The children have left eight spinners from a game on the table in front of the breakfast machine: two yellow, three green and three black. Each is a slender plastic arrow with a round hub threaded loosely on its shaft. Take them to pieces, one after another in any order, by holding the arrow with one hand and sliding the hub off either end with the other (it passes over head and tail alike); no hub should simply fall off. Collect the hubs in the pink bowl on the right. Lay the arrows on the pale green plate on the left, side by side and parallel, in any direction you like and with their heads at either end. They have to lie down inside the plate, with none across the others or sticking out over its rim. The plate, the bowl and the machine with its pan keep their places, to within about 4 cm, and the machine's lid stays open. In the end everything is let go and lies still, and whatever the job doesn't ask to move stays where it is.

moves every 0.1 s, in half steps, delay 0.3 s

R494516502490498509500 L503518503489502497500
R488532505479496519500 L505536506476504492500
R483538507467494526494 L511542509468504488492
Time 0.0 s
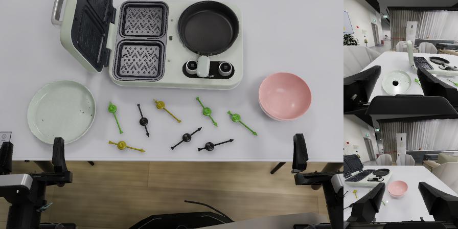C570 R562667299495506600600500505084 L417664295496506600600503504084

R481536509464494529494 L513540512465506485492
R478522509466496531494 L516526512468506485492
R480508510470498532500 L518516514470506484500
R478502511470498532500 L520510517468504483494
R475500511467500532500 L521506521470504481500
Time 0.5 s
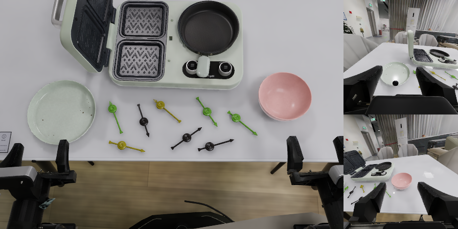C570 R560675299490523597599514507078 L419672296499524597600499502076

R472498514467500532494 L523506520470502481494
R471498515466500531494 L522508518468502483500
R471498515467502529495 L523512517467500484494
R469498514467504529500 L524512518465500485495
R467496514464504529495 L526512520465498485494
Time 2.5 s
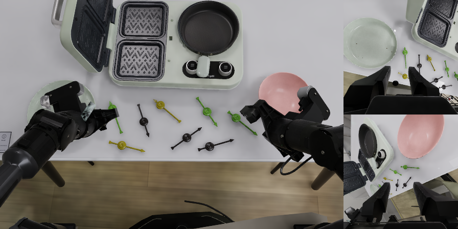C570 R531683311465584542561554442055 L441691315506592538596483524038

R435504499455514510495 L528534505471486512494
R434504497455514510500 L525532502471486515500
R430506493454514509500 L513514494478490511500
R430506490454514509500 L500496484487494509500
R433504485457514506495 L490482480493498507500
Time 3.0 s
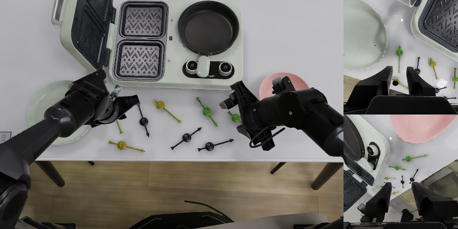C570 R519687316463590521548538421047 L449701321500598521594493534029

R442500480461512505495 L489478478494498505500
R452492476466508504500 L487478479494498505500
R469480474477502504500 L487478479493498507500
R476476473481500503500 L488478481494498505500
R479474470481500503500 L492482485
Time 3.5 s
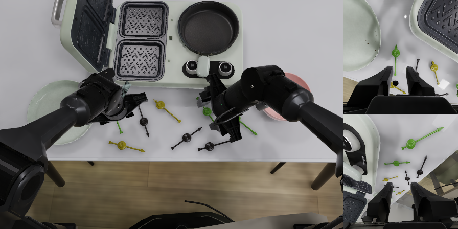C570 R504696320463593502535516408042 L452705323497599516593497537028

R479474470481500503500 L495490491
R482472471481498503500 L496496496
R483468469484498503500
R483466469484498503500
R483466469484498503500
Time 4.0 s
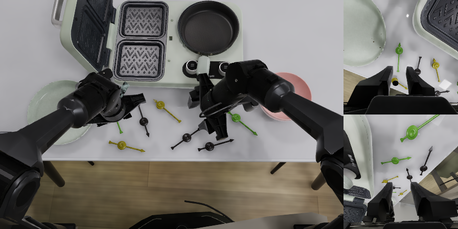C570 R500699320463593496531508405042 L450702320495599514593500537028

R486464469484498503500
R492462470487496503500
R498458470488494505500
R500456470491494505500
R500454470491492505500
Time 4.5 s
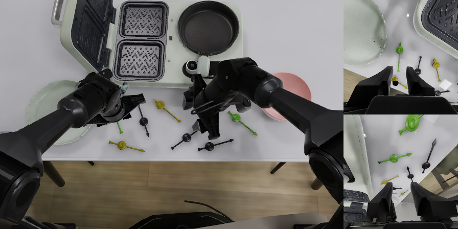C570 R497701320464593492528503404042 L450702320494599513593500537028

R500454470494492505500
R500454470494492505500
R503458473494494505500
R504470478494494502500
R504484483496496501500
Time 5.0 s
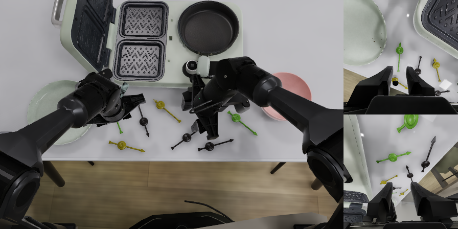C570 R496699319463592490528501404042 L450702320494599513593500537028

R502494490
R502500496
R500502497
hold
hold
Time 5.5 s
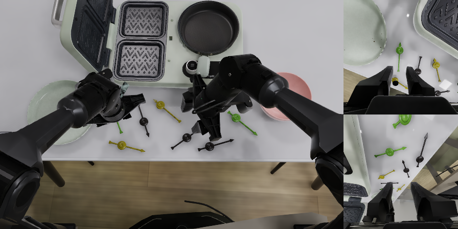C570 R496695316462592488531500405042 L450702320495599513593500537028

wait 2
L497526497500500500494
L495552497500500500494
L495564494
L497566497
L499550499
L499536499
L500524497
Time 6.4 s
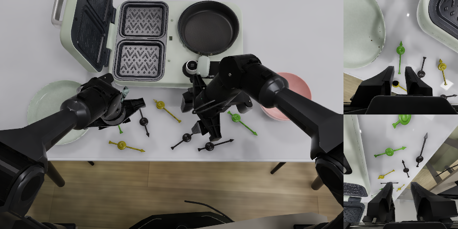C570 R496695316462592488531500405042 L450708320494599513593501537022

L499516496
L499514496
L499514496
L499512496
L499512496497498500495
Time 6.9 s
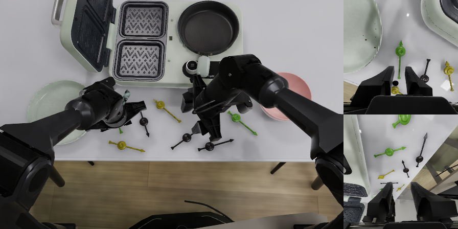C570 R496695316462592487531500405042 L450712320494599514593500536022

L499510496497498500495
L500506497
hold
hold
hold
L499502499500498500483
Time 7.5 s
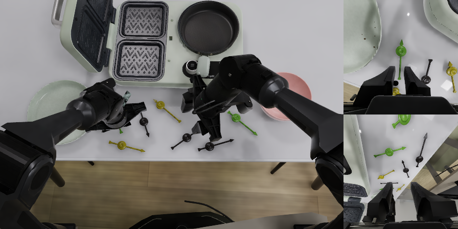C570 R496695316462592487531500405042 L450713320494599513593501537018

L499502499500498500483
hold
hold
hold
hold
L500488497499506499499
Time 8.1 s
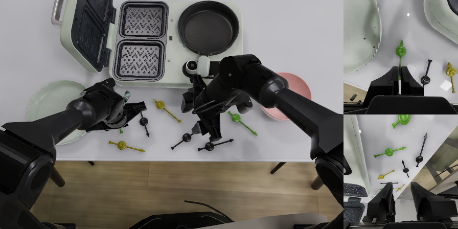C570 R496695316462592487531500405042 L450713320494599513593500538002

L503474497499512499499
L509470495500528497499
L516466497500538494499
L521468497502546493499
L524472494502548493499
L526474496503548492499
L527476495503550492499
L530478495506550492499
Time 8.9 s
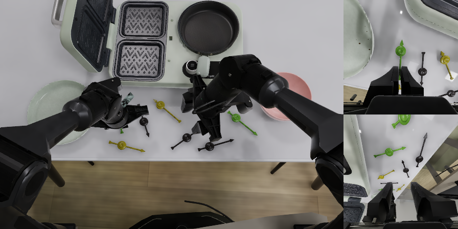C570 R496695316462592487531500405042 L452710319501599513599497515002

L532478493508550491499
L533480495508550491499
L537480497509550489499
L540478500512550489499
L540478500513548488499
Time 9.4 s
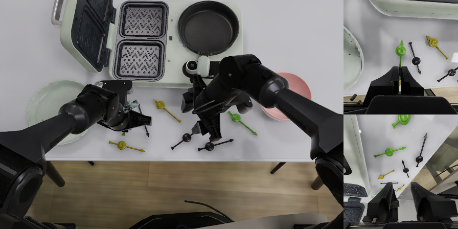C570 R496695316462592487531500405042 L455708317508599512599494485002

R497500500 L540478502516548488499
R493500501 L540478502518548487499
R489500502 L541478504518548487499
R484500503 L541478504519548486499
R480498504 L541478504521548487499
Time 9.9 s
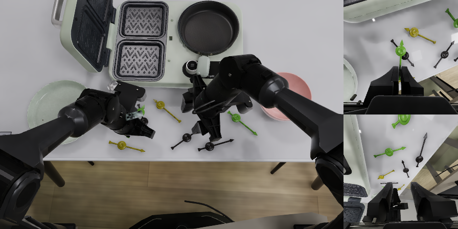C570 R496695316462592487530499405042 L460708315517598511588490453002

R478498506 L541478504522546489499
R480498507 L541476504523546487499
R480498507 L542476505523546487499
R487496506 L534478508519530488499
R487496506 L531478508518528490499
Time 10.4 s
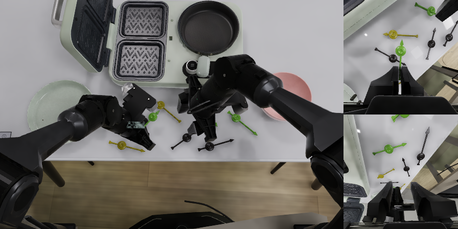C570 R493696316462592487530498405042 L466707313527596511565490424002

R490496506 L529478506518526490499
R488496505 L531478505518528490499
R488496505 L532478506519528488499
R488496505 L532476506519528488499
R490496506 L532476506519528488499
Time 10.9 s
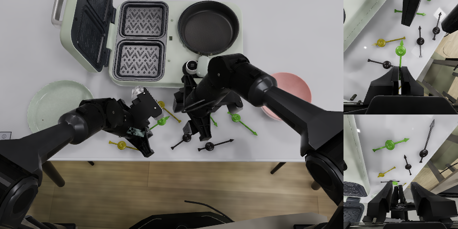C570 R491696316462591487529498404042 L470706313533594511547493412002

R493496507 L526478509515518490499
R497496505 L521478508512510492499
R498496504 L516480509507502493499
R498496504 L515480508506500495499
R500496503 L515480508506500495499
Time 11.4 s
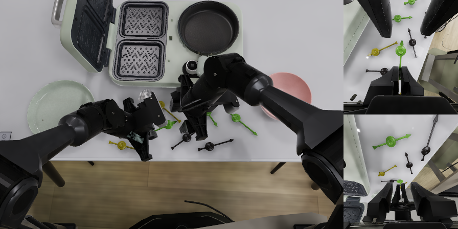C570 R489696317461591487529498404042 L473706312539591511530499405002

R500496503 L514480509506500495499
L511484509506498495499
L508486509504498496499
L507490507
L504494504
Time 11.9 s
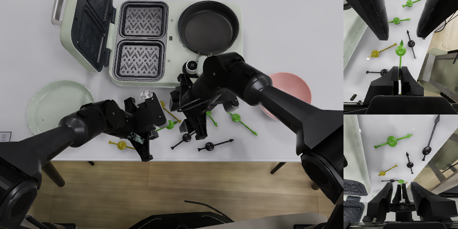C570 R489696317462592487530499405042 L474705312540591512530500405002

hold
hold
hold
R487514498
R475530496
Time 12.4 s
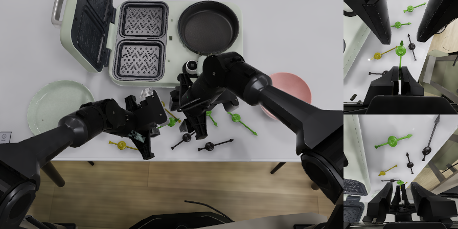C570 R489695317462592487530499405042 L475703313541590514530501405002

R469536495
R469536501
R477522504
R484512506
R490502506502502506494
R493500507502502506494
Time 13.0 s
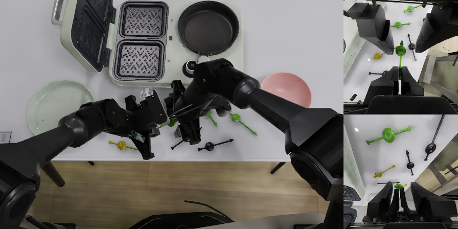C570 R485701315464592485532497405042 L475703313541590514530501405002

R494498505
R494498505
R496500504
R497500505
R498500504501502501476
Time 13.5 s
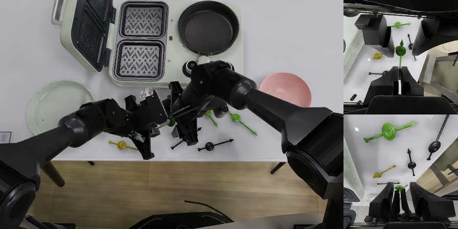C570 R484702315463592486532498405037 L475703313541590514530501405002

R500500500500500500476
R500502500500500500487
R501502499500500500493
R501500499500500500493
R501500499499500499493
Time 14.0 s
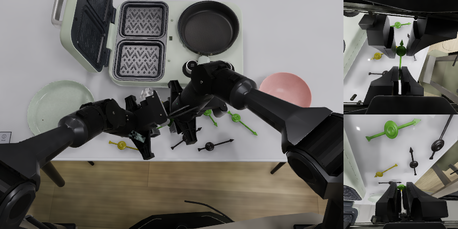C570 R483702316462592487531500405020 L475703313541590514530501405002

R504500499 L497502500
R508498501 L493504498
R511496503 L489506497
R517494504 L483508493
R521492506 L479510492
R525490507 L476512492
R522492507 L478512493
R521490506 L479512492
R522490504 L479512492
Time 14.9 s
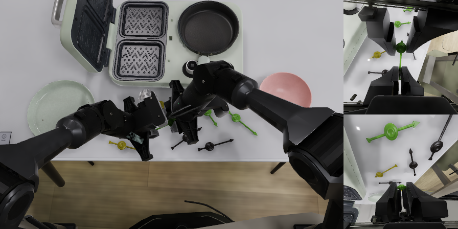C570 R485702317461591487531500405020 L473704312542590514531501405002

R520490504 L479512492
R515490502 L485510492
R510492499 L489508494
R506492498 L493506495
R506492498 L493508495
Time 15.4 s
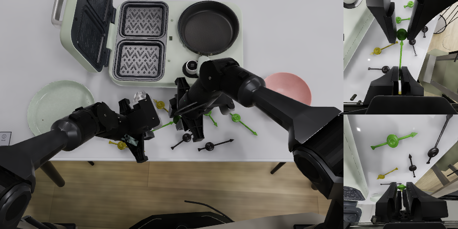C570 R487701318461591487531500405020 L471705312542590515531501405002

R506492498 L493508495
R504494499 L493508495
R503496500 L493506495
L495506497
L497504497
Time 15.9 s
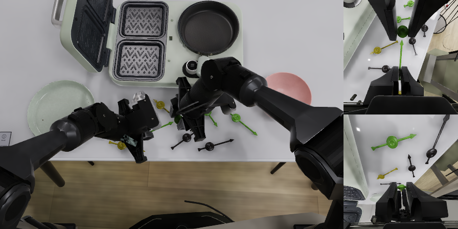C570 R488700317462591487531499405020 L471705312542590515531501405002

hold
hold
hold
hold
R525492507503498497490 L477500501496498504499
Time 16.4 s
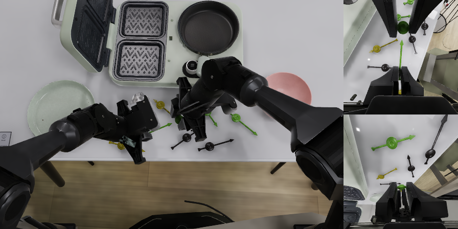C570 R489700317462592486531499405020 L470706311541590514530501405002

R549482513506496492490 L457498503494496508499
R570478516509494489504 L440498502492494509499
R579482513508494488500 L435494499491494511499
R582488511506494486490 L435494496491494511499
R582490511505494485490 L434496495489494512499
R583494512505494485504 L434496495489494512499
R584496514505494485500 L434496495489492512499
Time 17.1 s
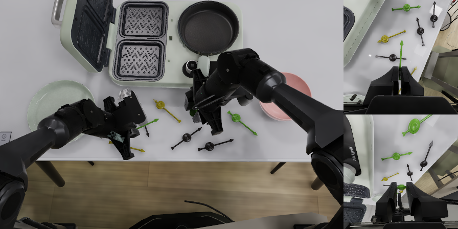C570 R499695321466594491534503406020 L460705313536592515535501406002

R584502514505492485490 L432494496489492512499
R584504514505492485490 L432494499492492512499
R586508512505492485504 L433494500492494512499
R586510512507492483500 L433492500492494512499
R587512514507492483490 L433492500491492514499
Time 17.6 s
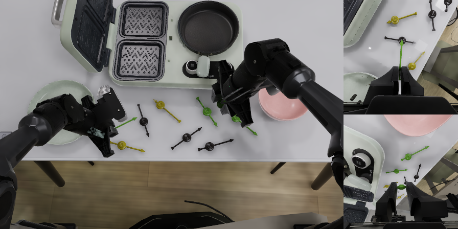C570 R517692325475597496538506408020 L445704314527595512542499409002

R587514514505492482490 L432492502491492514499
R588514515504492483504 L431494500491492514499
R588514515504492483500 L431494500491492514499
R588516515504492483490 L429498499491492514499
R587516514505492482490 L429500499491492514499
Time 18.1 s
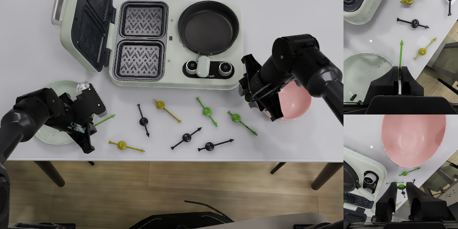C570 R532691328483598500542508409020 L433703315520597510546500411002

R581532513505492482504 L431512497491492514499
R571544514505492482500 L438520496491492514499
R550542512504492486490 L455520494491494511499
R530548513503494489490 L470524497494496508499
R518556508502494490504 L480526499494498505499
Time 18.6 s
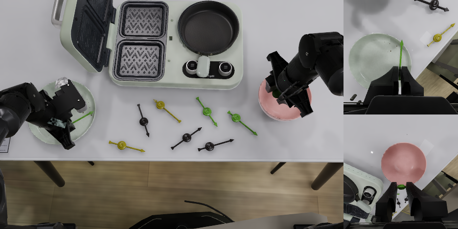C570 R548692331491600503546507412020 L420703316512599509552501415002

R514560506502496490500 L483528499495498507499
R511556506501496492490 L485526498494498505499
R508544506501496492490 L488520495496498504499
R505538506500498494504 L491518492496500504499
R505536503 L492518494
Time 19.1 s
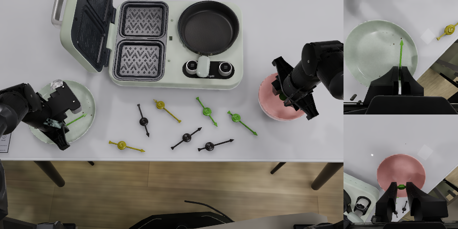C570 R553699332496600506549507413020 L416706316508599506554501416002

R504538502499498496490 L493518493
R504540502 L493518493
R503540503499498496504 L493518493
R503536503 L495518494
R503530503 L496514493
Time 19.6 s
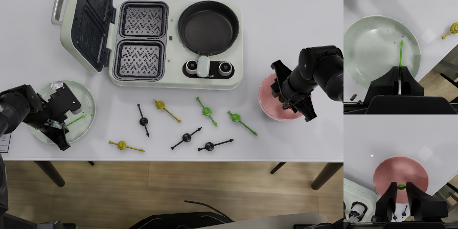C570 R554703332497600506549507413020 L415709316507600506555501416002

R503524500499498496490 L496510493
R503522500499498496514 L496508493
R503520500499498496513 L496508493
R504520502499498496508 L496508493
R504516502 L496508493
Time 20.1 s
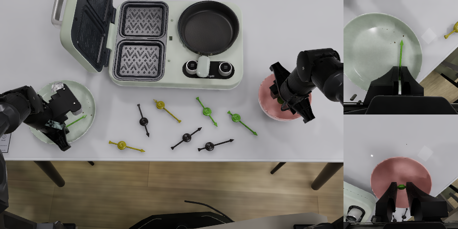C570 R553705332497600506549507413023 L415710316507600506555501416002

R503510500 L498506494
R500504500
L500500500500500500514
L500500500500500500510
L500500500500500500505
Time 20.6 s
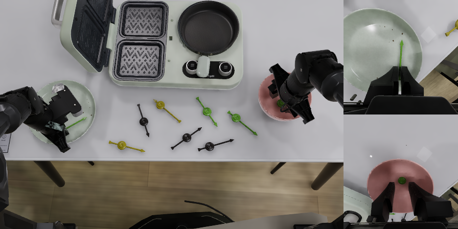C570 R554708332499600506550506413031 L414711315507600505554500416002

hold
hold
hold
hold
hold
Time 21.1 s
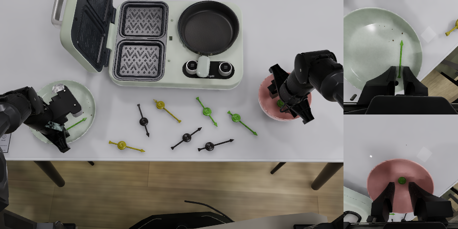C570 R554708332499600506550506413031 L414711315506600504554500416012

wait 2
R500482500 L507476499
R501466499 L514454498
R495442497497502505500 L536448498501498499500
R488424495497504511500 L558452494
R471432488493506517500 L574468490
R457446482492506521500 L579478489500498497500
R448466477489508521500 L581484489
R441478475489506521500 L580490488502498496500
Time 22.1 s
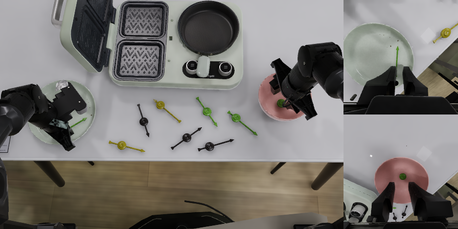C570 R553701333497600505549506413031 L420705315506600505555501416012

R435484475492508521500 L582492486
R434486473490508522500 L580492488
R432488472489508521500 L582492486502496496505
R434490468487508522500 L581490492504496496505
R433492466486508520505 L582490496504498496505
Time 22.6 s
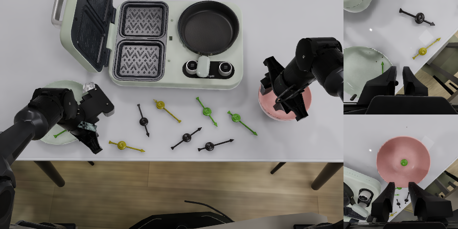C570 R543696329485599500544506410031 L438704311508600504555499417012

R434494465485508522505 L584490501507498496500
R433494466485510522500 L584492501506498498500
R433496466483510523500 L585494499504498496500
R431498465483508523500 L585494499504498496505
R431500465483508523500 L585492499504498496505
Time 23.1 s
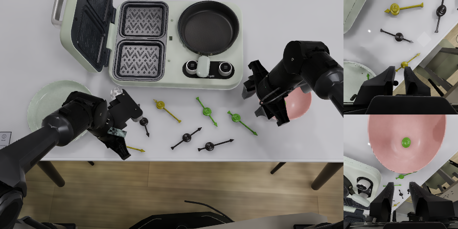C570 R531695325474597495539506408035 L454703308509599505556499417018

R431502468482508522500 L585492499504498496505
R431500470482510522500 L584490498504498496500
R449498479486508518500 L558490499
R453498480488508516500 L552490499
R456498480489506515500 L550490499
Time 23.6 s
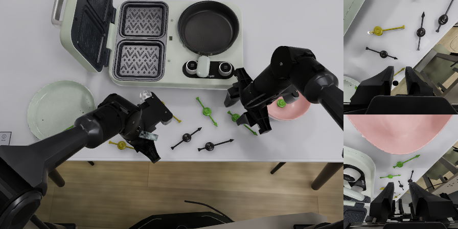C570 R521696320465593489536502407035 L469703307509599506557499418024

R457498482489506515500 L551490497
R464496484491506514500 L537488499503500497500
R475494487491506511500 L530488500
R481494490492506509500 L527488500
R484494491492504509500 L527486500
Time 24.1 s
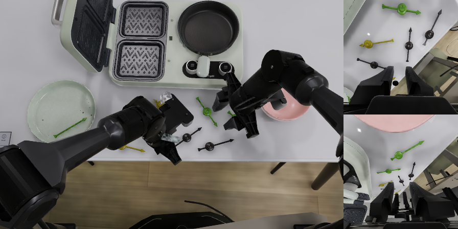C570 R514697318459590486533501406035 L481704306510599507558500419025

R484494491494504508500 L525486502
R485494489494504508500 L523486501
R488494492494502505500 L523486501
R492496494 L521486500
R496496496 L520484501
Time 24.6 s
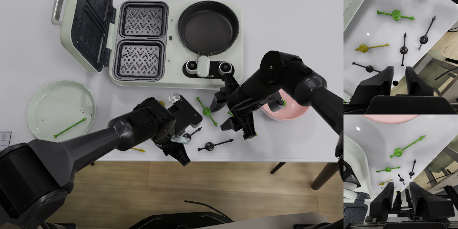C570 R513696317457589485531500405035 L485704305510599507559500419025

R497498497 L513484502
R500498497 L508486503
L505486503
L505486503
L505484503
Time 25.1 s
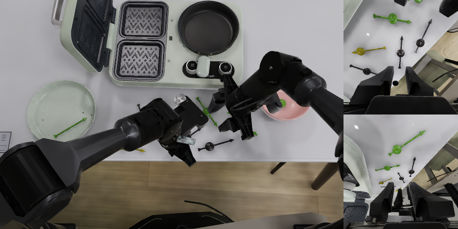C570 R512696317455588485531499405035 L487704305510599507559500419025

L505484503
L505486503
L504488502
L501490501
L501492501
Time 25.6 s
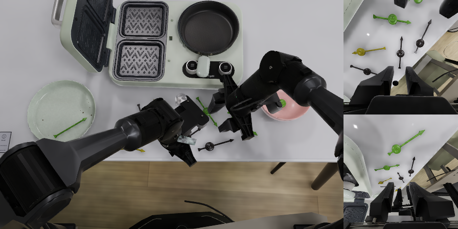C570 R512696316455588484531498405035 L487704305510599507558500419025

L501494501
hold
hold
hold
hold
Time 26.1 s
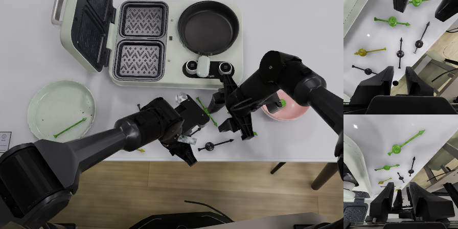C570 R512696316455588484531498405035 L488702305511599508558500419025

L501526501
L503550503501498499500
L502562506501498499496
L501566501
L501550501
L501538501
L500526500
L499518499
